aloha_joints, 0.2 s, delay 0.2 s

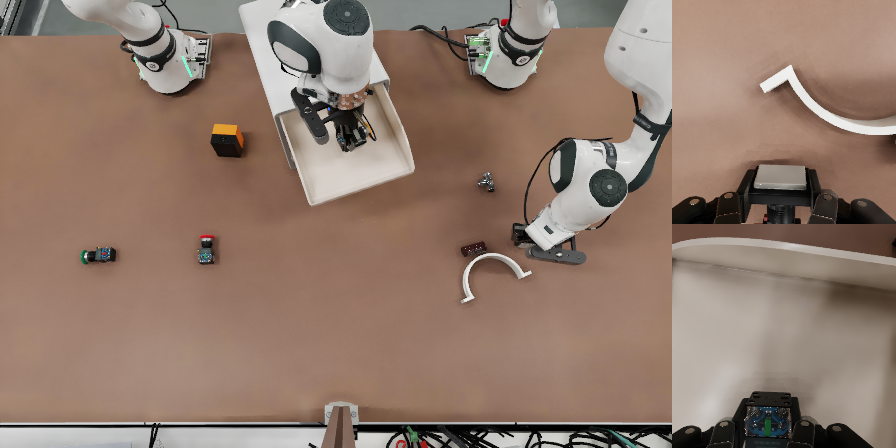R joints 39 23 19 -93 -8 115 122, 382 20 257, 0 -1 -100, -88 -47 1, 37. L joints 3 28 -6 -124 6 152 2, 560 502 31, 0 0 -100, -16 -99 1, 47. Camera 877 14 1062, -34 -2 -94, 0 100 -2
[0.061, 0.487, -0.103, -2.164, 0.104, 2.649, 0.039, 0.53, 0.679, 0.406, 0.330, -1.619, -0.143, 2.005, 2.125, 0.42]

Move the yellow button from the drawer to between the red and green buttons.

[-0.045, 0.264, -0.167, -2.171, 0.075, 2.438, -0.169, 0.09, 0.566, 0.234, 0.339, -1.654, -0.079, 1.882, 1.828, 0.09]
